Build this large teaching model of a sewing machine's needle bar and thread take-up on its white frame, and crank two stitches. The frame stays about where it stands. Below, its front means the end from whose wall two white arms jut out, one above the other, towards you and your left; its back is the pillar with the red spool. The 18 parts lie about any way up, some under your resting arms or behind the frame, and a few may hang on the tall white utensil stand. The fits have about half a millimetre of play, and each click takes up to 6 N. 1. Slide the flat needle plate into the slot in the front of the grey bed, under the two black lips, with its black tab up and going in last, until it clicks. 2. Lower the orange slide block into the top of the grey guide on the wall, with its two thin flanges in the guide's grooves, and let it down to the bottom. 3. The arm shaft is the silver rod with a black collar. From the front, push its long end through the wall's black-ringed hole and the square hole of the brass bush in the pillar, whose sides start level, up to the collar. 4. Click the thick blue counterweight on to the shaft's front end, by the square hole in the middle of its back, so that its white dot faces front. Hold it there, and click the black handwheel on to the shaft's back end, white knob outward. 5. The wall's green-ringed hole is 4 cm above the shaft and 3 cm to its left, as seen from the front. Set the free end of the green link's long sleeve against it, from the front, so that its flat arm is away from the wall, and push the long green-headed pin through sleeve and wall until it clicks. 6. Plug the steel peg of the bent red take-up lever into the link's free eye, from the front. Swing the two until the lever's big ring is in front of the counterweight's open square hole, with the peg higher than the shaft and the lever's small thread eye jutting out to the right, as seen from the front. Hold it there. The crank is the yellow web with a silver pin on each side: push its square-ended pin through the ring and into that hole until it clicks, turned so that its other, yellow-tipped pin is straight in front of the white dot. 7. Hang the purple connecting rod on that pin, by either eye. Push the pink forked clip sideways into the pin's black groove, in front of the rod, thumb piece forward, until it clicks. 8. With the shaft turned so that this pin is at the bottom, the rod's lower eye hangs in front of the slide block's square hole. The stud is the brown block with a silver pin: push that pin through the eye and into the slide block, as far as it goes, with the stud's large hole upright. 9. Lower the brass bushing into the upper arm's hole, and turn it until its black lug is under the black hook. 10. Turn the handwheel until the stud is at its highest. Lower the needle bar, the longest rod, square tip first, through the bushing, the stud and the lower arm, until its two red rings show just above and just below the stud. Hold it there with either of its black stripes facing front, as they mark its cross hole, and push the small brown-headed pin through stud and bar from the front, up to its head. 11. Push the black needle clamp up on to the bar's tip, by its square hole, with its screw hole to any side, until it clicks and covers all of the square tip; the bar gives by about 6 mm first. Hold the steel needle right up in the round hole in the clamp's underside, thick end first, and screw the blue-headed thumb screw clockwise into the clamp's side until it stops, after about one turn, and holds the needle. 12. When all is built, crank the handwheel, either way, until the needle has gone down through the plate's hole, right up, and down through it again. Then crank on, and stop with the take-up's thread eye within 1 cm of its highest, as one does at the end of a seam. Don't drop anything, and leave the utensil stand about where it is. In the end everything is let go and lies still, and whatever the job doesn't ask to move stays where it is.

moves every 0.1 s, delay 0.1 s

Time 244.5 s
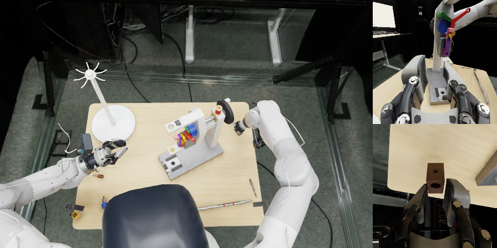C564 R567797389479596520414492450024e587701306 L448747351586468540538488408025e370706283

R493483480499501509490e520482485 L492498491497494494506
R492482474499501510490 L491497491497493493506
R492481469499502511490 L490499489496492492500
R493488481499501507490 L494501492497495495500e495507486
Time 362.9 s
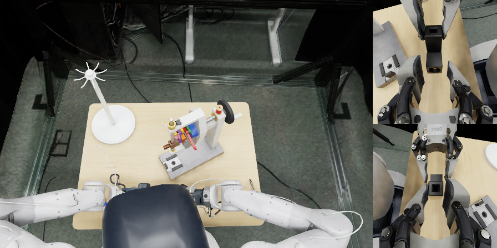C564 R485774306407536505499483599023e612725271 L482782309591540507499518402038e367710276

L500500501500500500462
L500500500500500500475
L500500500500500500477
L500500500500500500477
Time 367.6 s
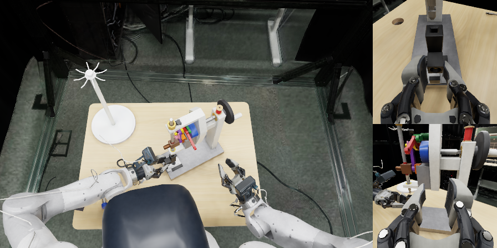C564 R537747335445471578582500558032e620712250 L487791351584528546548499413025e381728284

R501502500 L500499502
hold
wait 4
L500496501
L500494501
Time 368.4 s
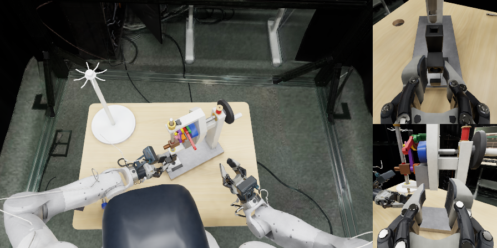C564 R538747335445471578582501558032e620712250 L488791351584528547549500413025e382728284

L499492501
L499490501
L500490500
L500491500
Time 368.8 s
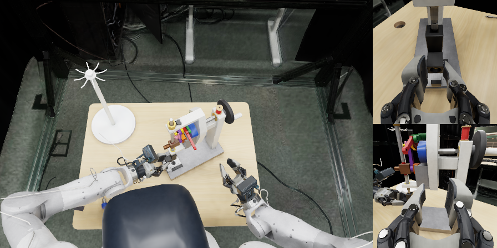C564 R538747335445471578582501558032e620712250 L487788351584528547549500413025e380727284

L500492500
L500491500
L500494500
L500497500
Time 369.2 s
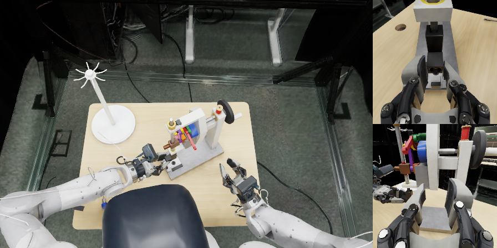C564 R538747335445471578582501558032e620712250 L488785351584528547549500413025e379726284

hold
hold
L500493500
L500487500
L500483501
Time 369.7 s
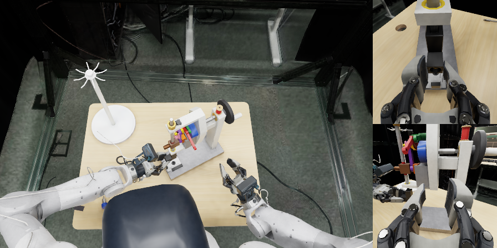C564 R538747335445471578582501558032e620712250 L487784351584528547549499413025e379725284

L500482501
L500489501
L500493501
L500494501
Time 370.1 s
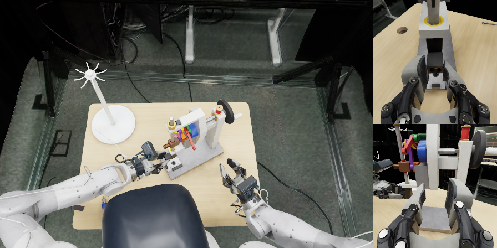C564 R538747335445471578582501558032e620712250 L487780351584529546549499413025e377723283

L501495501
L501495501
L500495501
L500495501
L501495501
L501495501
L500495501
L500495501
L501495501
L501495501
L500497501
L500499501
L500500501
L500502500
L500504500499500500490
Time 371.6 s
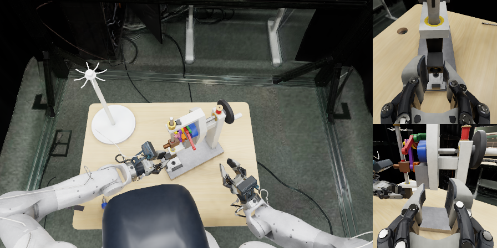C564 R538747335445471578582501558032e620712250 L487780351584528547549500413025e378723283

L500504500
L500502500500500500514
L500502500500500500512
L500501500500500500510
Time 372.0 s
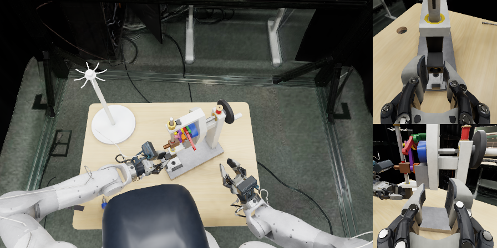C564 R538747335445471578582501558032e620712250 L487781351584528546549499413029e378724284

hold
L500501498
L500501498
hold
L499502499
L499502499
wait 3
L496500497
L491498494
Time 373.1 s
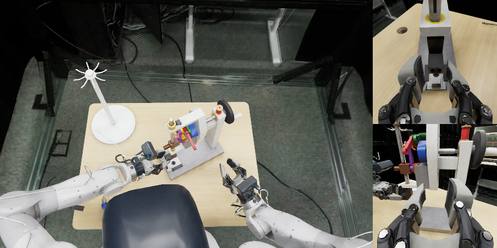C564 R538747335445471578582501558032e620712250 L487781351584528546549499413035e377723283

L485495490
L481494487
L481487486494491495500
L483481486488482490500
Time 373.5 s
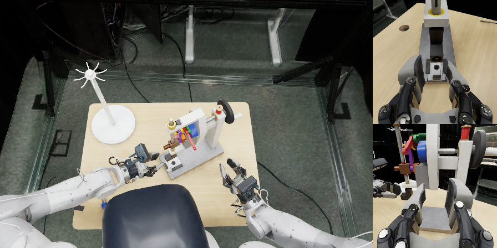C564 R538747335445471578582501558032e620712250 L480779348583528549551497414035e373720279

L483484482484478489500
L480491481482477491500
L475502479481477494500
L472508478480477496500e490498473
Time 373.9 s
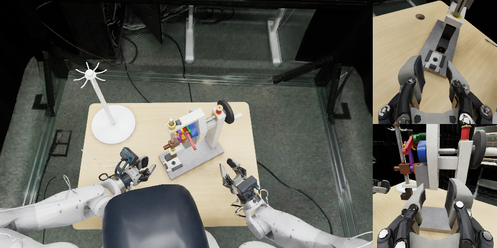C564 R538747335445471578582501558032e620712250 L469775342565534568576470443035e366718268

L467516476479477500505e491498474
L465520475478478502505
L463524471477480504500
L461525469477481506500
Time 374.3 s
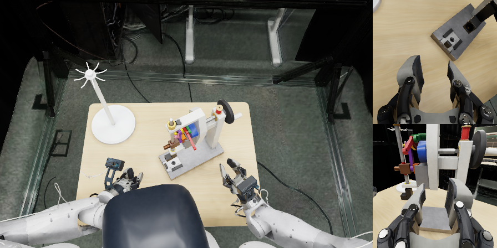C564 R538747335445471578582501558032e620712250 L453784332539559571590461483039e363716260

L460524467477483509500
L461522465476485511500
L468515469480489509500
L474509475484492508500
